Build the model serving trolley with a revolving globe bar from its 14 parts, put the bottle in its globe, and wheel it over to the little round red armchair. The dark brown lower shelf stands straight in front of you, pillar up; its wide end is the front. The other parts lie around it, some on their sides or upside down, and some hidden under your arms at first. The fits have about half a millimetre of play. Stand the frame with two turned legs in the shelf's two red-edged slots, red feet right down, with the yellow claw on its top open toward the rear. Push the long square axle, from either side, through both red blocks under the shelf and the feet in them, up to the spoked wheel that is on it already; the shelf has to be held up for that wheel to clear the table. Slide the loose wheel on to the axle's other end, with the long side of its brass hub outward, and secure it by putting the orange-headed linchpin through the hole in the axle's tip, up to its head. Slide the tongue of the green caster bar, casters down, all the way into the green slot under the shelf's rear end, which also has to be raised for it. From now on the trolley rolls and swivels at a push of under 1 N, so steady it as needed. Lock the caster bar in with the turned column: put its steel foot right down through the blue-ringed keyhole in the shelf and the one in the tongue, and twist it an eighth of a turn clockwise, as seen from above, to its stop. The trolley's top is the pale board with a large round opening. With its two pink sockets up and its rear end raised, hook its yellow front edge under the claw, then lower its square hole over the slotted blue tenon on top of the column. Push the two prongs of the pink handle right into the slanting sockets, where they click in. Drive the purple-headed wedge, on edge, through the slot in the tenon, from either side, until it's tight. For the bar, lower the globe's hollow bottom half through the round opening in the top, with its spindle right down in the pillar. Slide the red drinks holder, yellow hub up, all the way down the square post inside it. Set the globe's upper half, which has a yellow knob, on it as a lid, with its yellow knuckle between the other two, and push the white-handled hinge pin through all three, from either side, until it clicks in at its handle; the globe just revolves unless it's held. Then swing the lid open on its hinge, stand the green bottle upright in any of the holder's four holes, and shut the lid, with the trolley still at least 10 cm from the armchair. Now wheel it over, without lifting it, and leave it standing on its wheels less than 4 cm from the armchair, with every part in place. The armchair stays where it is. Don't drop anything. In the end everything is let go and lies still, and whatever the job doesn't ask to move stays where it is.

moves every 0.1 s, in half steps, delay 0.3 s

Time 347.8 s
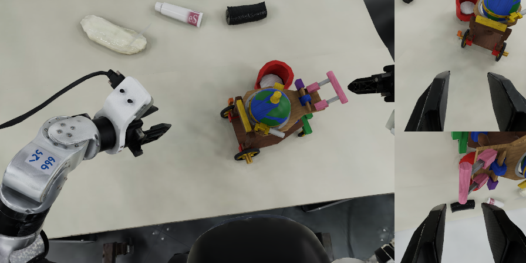C568 R577624327469585542406479474034e579583267 L486618306563559551563500422036e439605250

hold
hold
hold
hold
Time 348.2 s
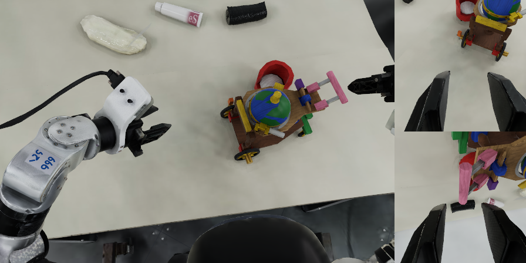C568 R577625327469585542406479474034e579583267 L486618306563559551563500422036e439605250

hold
hold
hold
hold
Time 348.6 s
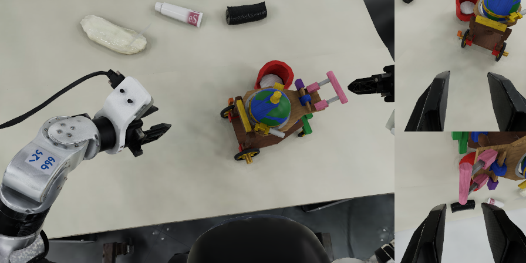C568 R577625327469585542406479474034e579583267 L486618306563559551563500422036e439605250

done
